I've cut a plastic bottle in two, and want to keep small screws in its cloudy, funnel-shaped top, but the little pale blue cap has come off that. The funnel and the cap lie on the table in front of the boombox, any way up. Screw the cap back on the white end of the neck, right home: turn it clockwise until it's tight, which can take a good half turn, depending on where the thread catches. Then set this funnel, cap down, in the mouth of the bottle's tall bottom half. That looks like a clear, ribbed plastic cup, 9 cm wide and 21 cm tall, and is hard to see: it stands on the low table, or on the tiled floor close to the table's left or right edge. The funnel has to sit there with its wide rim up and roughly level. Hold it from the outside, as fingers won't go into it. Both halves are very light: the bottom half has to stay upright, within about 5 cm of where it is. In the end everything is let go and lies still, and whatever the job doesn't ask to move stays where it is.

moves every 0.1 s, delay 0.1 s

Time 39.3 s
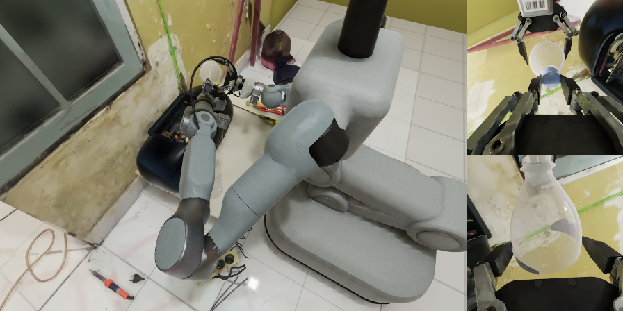C557 R470650459407471524534409522101e630660438 L472646433498521598463591480031e476623269

R500501501506486503500
R499500500506486503500
R499501501506486503500
R500500500506486504500
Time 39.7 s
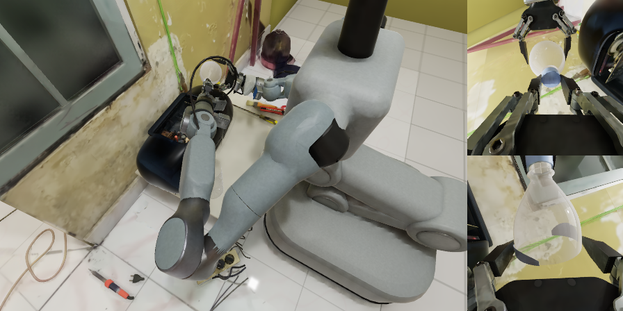C557 R469649458406465501534409522101e629655449 L472646433498521598463591480031e476623269

R500502500506486503500
R499503499506485503500
R499502501503492502500
R498503503
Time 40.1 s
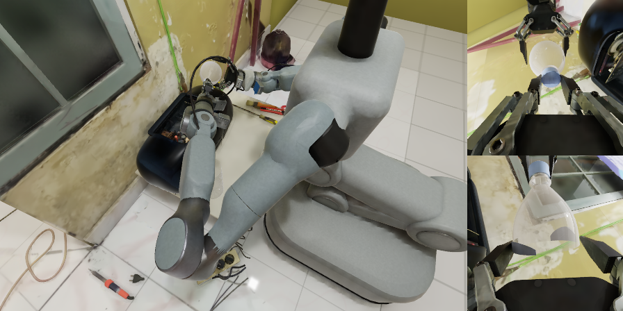C557 R469649457410461479535409521101e624652458 L472646433498521598463591480031e476623269

R500502499500500499460
R500501499500500500460
R500499499500499500466
R500499499500499500468
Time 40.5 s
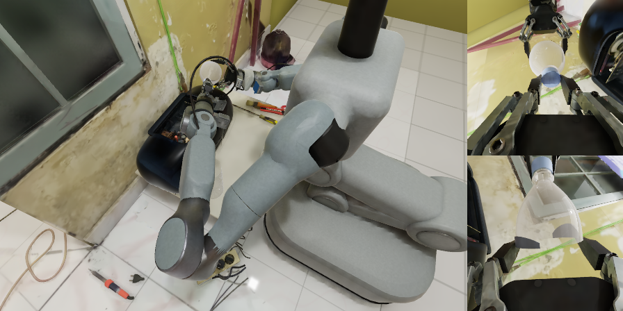C557 R469650458410462479534408521089e624652459 L472646433498521598463591480031e476623269

R500499499500500500468
R500499499500500500468
hold
hold
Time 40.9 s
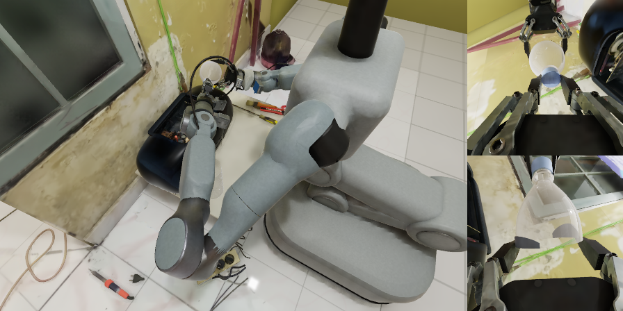C557 R469650458410462479534408521089e624651459 L472646433498521598463591480031e476623269

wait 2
L500500499500500500526
L500500499500500500526
L500500500500500500520
R500502501 L500500500500500500506
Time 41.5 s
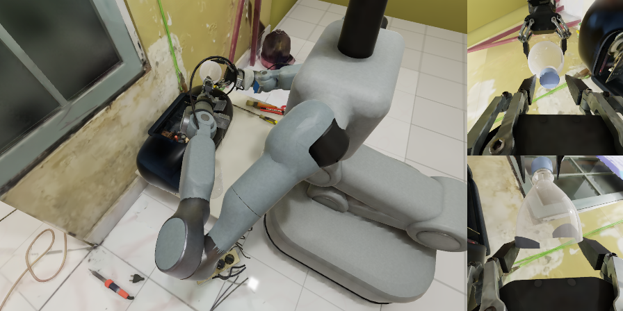C557 R469649457410462478534408521089e624651459 L472646433498521598463591480052e476623269

R500502501
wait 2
L501498493
L501496486
L501493478
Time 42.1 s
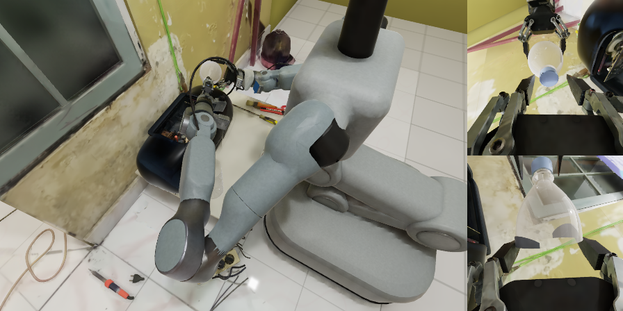C557 R469649457410462478534408521089e624651459 L472646431498521598463591480055e477621267

L502491473
R502499486505498501490 L491492473500498500500
R504498471510496503490 L480492476500496500500
R505496466511496503490 L474491478501495501500
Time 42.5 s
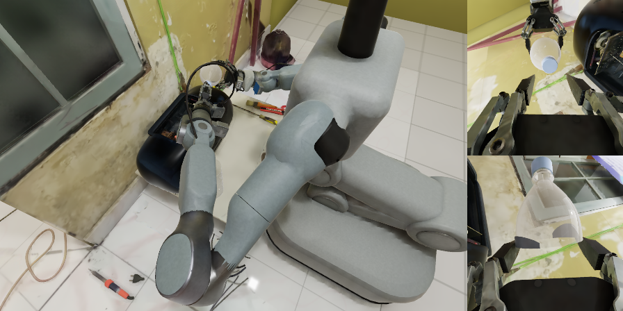C557 R469650454411462475534408517089e624651459 L469644421496521598464591479055e482613258

R505495466511496503490e502495506 L473492478501494501500
R506495465511496503490e501494506 L472493478500494500500
R505495466511496503490 L472493478500495500500
R505494466511495503490 L471492477500495501500
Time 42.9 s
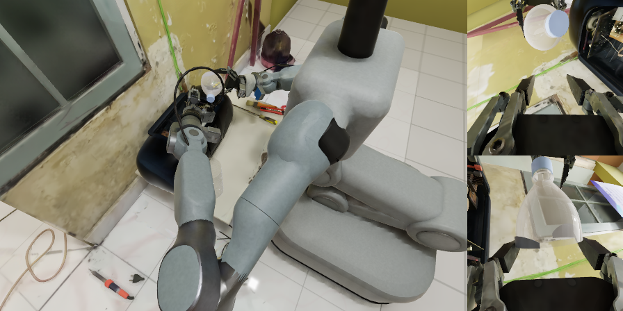C557 R471649439414464463537407503089e624650460 L458641412489521597465591477055e486605252

R505494466511495503490 L470493476500494501500
R505494466511496503490 L471493477500494500500
R505494465511496503490 L472493477500494500500
R506494465512496503490 L471492477500494501500
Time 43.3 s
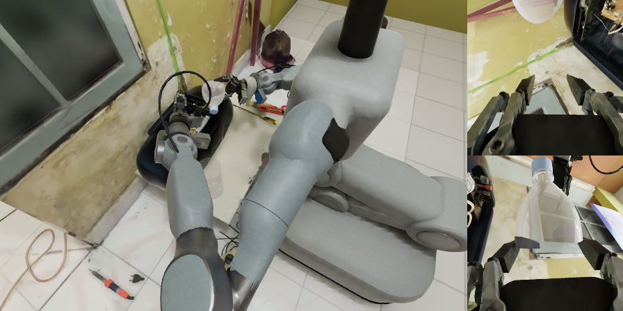C557 R473647425418468452541409490089e624649462 L447638402481521596467591474055e490597247

R505494466512496503490 L471493477500495501500
R505493466511495503490 L471492477500495500500
R505493466511495504490 L470492477500494500500
R505494466511496504490 L470491477500494501500
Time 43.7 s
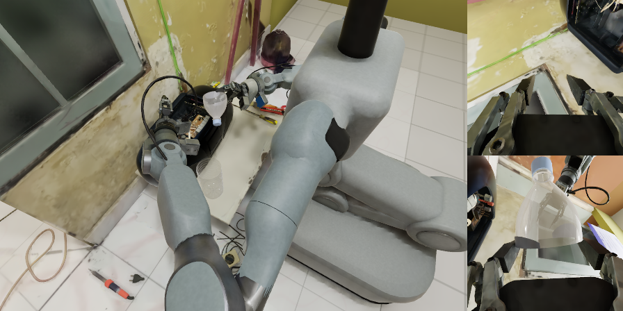C557 R475646411423475442545414477089e624648463 L436636393474521594470591471055e494591244

R505494466511496503490 L471492477500494501500
R506493465511496503490 L470491476500494501500
R506493466511496503490 L471491477500495501500
R506493465511495503490 L482493486500497501500
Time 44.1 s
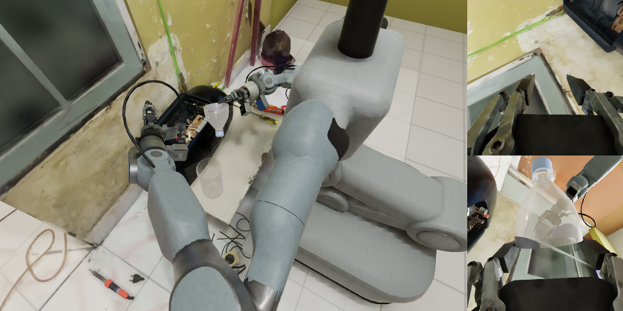C557 R477645397427483434550421465089e622648464 L425633384466521592472591469055e497587242

R506492463512495504490 L493497495
R506492465511496504490 L499498500
R506492465510495503490 L499498500
R506493465510495503490 L499498500
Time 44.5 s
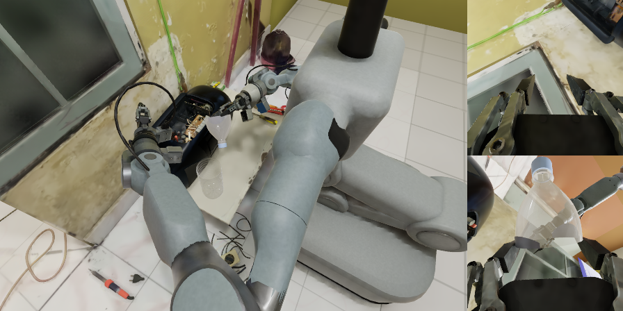C557 R480644382432492427555430455089e619649465 L422632381465521591472590468055e498586242

R505492468510496504490 L499498500
R504493479506497503490 L499498500
R503493483504498502490
R502496484505498501490
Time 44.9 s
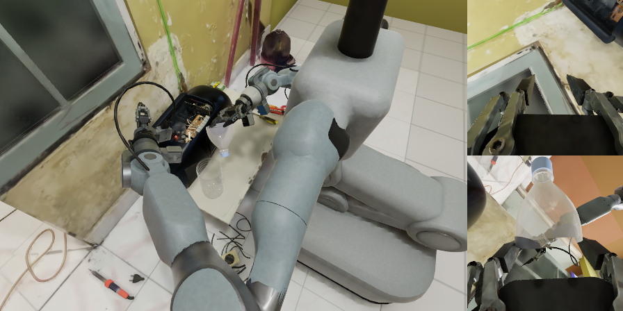C557 R481643371436499424560437450089e614651464 L422632381465521591472590468055e498586242

R503494483505498502490
R502495487504498502490
R503496488503498501490
R501497491503499501490
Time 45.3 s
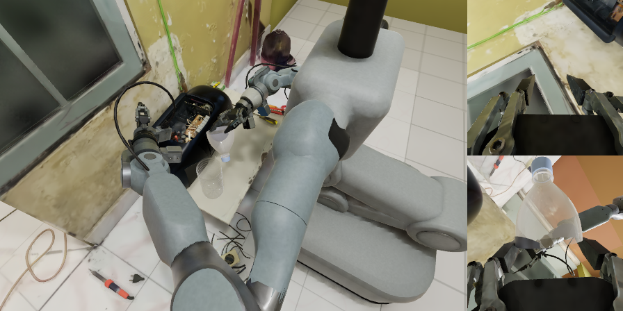C557 R482642365438504422562442448089e611653464 L422632381465521591472590468055e498586242

R501496491
R501496492502499501490
R502496492503499501490
R501496494
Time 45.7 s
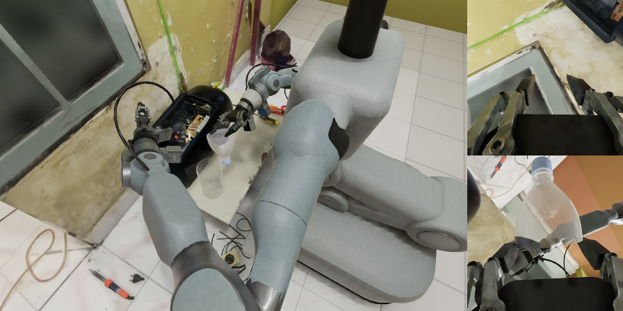C557 R483642362439507421563444446089e609654463 L422632381465521591472591468055e498586242

R501496496
R500498498
R500498499
R500498500
R500498500
R499498500
R499498500
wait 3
R488504498505499504490
R475510497511499508490
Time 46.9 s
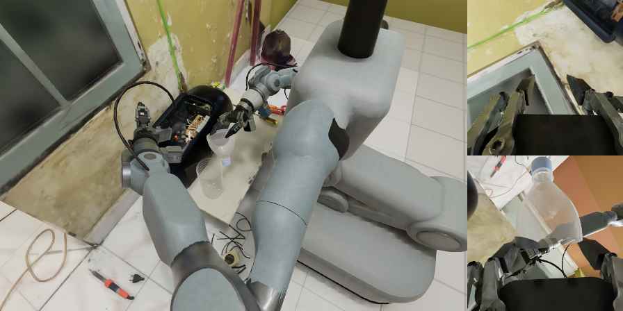C557 R482641361439507421565447445089e607655463 L422632381465521591472591468055e498586242

R471516496512499508490
R474518494512499507490
R483522489512499505490
R490524485512499504490e478500502
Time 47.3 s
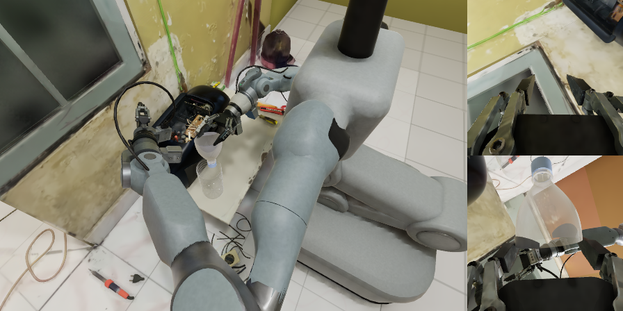C557 R472646358439514422570465438089e595657463 L422632381465521591472591468055e498586242

R497527483512499503490e482499502
R499528483512500503490
R502527485512500503490
R503524489511500502490
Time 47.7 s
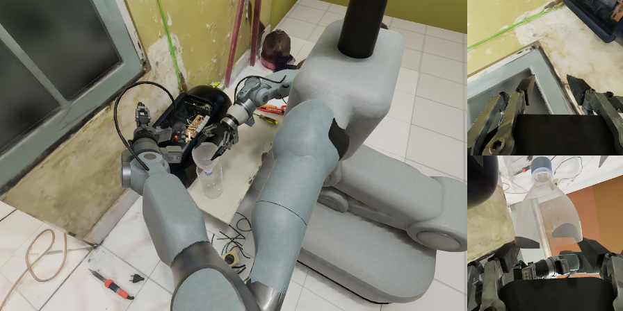C557 R470656351438524426572481433089e589657463 L422632381465521591472591468055e498586242

R502515494507500501490
R502512495506499501490e491496505
R501513496506500501490e491495506
R501514497505500501490
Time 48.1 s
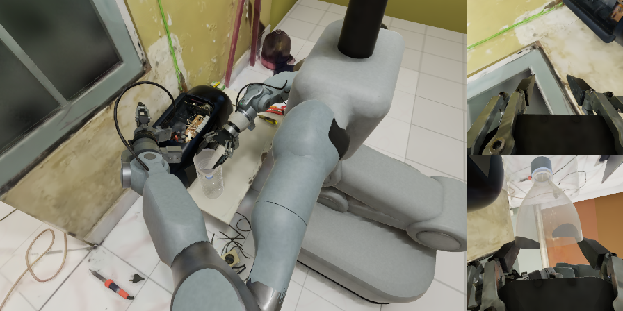C557 R471662348437530429573490432088e586657462 L422632381465521591472591468055e498586242

R501513498504500501490
R500510499503500501490
R500509499
R500509500502500500490
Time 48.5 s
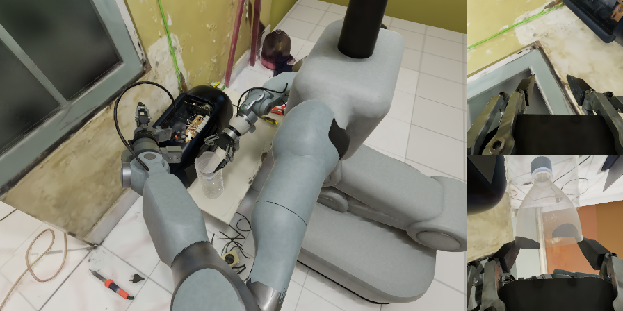C557 R471666347436533430573495431088e584656463 L422632381465521591472591468055e498586242

R500510500e495496504
R500507499e495496505
R500506501
R500504502
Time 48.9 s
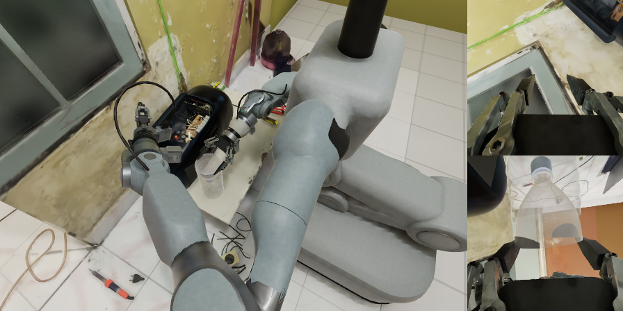C557 R471668346436533430573496432088e583656464 L422632381465521591472591468055e498586242

R500503502
R500503502
R500503502
R500502501
hold
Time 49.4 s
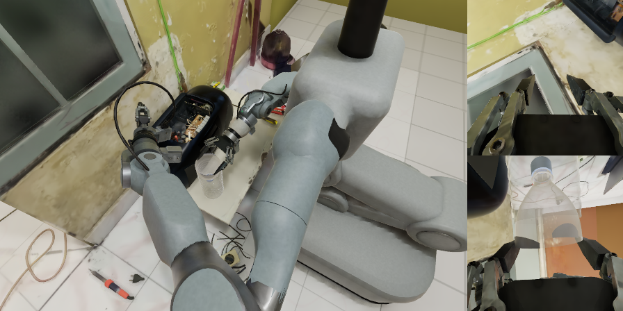C557 R471669347436534431573496431088e583656464 L422632381465521591472591468055e498586242

hold
R500501500500500500514
R500501500500500500514
R500500500500500500512
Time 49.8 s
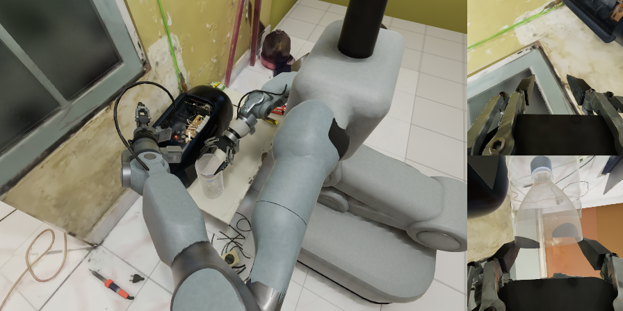C557 R471669347436534431573496431094e583656464 L422632381465521591472591468055e498586242

hold
hold
hold
hold
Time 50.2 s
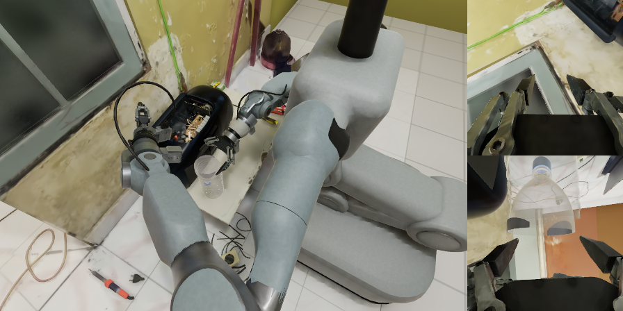C557 R471669347436534431573496431101e583655465 L422632381465521591472591468055e498586242

R504496504
R508492508
R510487511
R511486511
R513483513497500499500
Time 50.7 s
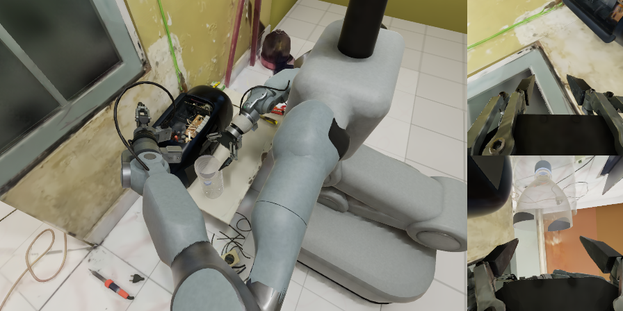C557 R474667351436534431573496431101e587653468 L422632381465521591472591468055e498586242

R516481514495500499500
R517479516494500499500e520482518
R518479517494499499500e521480518
R509486510
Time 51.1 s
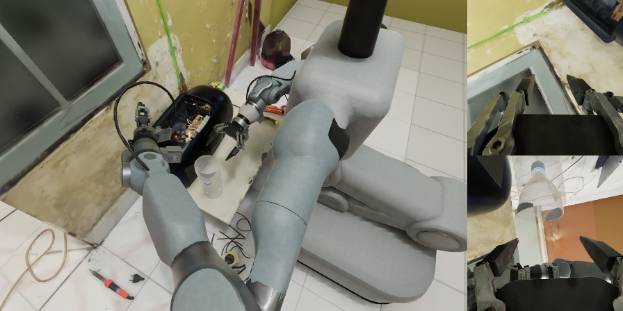C557 R481660357437531428572489432101e594648473 L422632381465521591472591468055e498586242

R502494502
R501498498
R501498498
R501498498
hold
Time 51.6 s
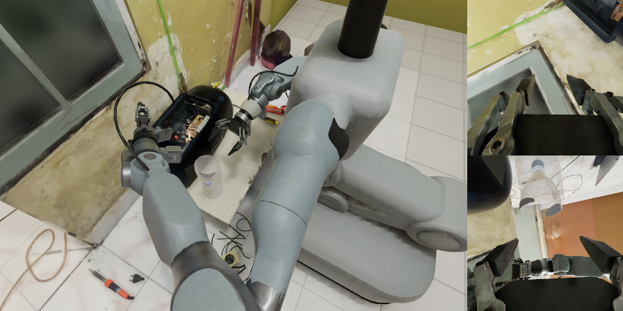C557 R482658359437530428573489432101e596645475 L422632381465521591472591468055e498586242

hold
hold
hold
hold
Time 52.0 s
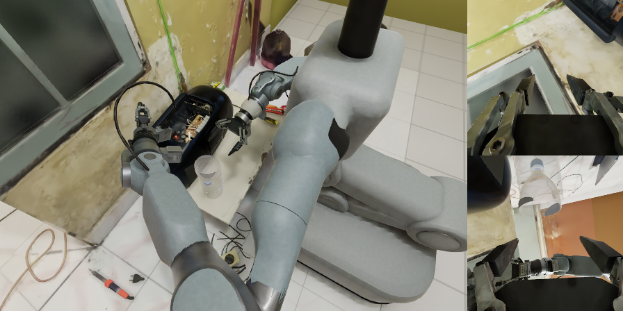C557 R482657359437529428573489432101e596645475 L422632381465521591472591468055e498586242

hold
hold
hold
hold
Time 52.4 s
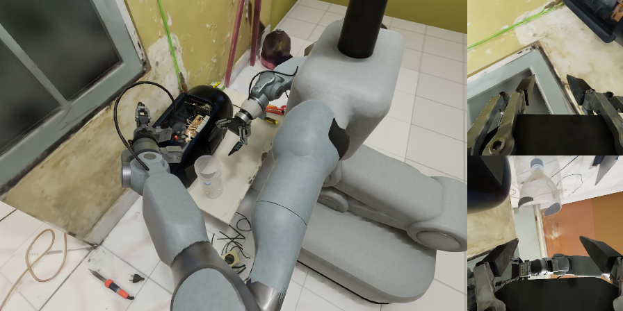C557 R482657359437529428573489432101e596645475 L422632381465521591472591468055e498586242

hold
hold
hold
hold
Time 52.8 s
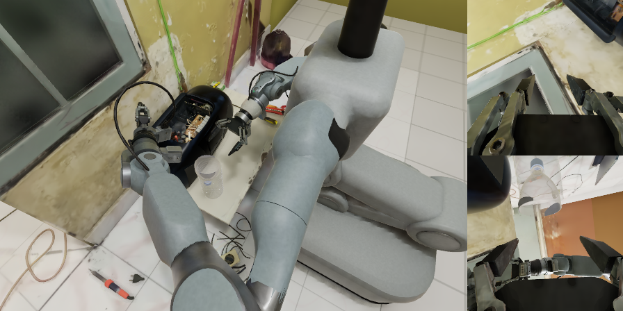C557 R482657359437529428573489432101e596645475 L422632381465521591472591468055e498586242

done
